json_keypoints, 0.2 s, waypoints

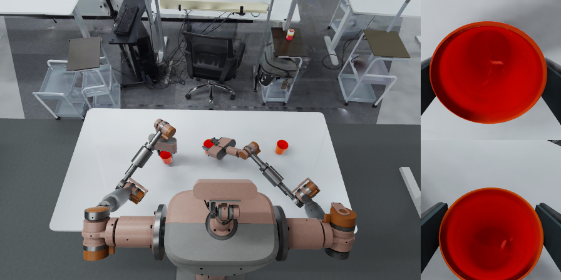R 597 31 88, 56 59 -58, 73 -69 0, 68. L 524 272 86, 0 1 -100, -20 -98 -1, 68. Camera -197 44 1364, 54 -1 -84, 1 -100 2
{"right": {"points": [529.1, -40.3, 157.4, 564.5, 60.9, 87.8, 628.6, 0.3, 88.1]}, "left": {"points": [524.8, 271.5, 205.7, 515.3, 229.3, 85.4, 533.1, 315.5, 86.0]}}

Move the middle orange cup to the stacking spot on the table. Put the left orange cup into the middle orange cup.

{"right": {"points": [528.9, -40.3, 169.1, 565.8, 59.7, 99.6, 627.0, 1.5, 99.7]}, "left": {"points": [524.8, 271.9, 216.9, 516.0, 231.8, 96.8, 532.8, 313.0, 97.1]}}
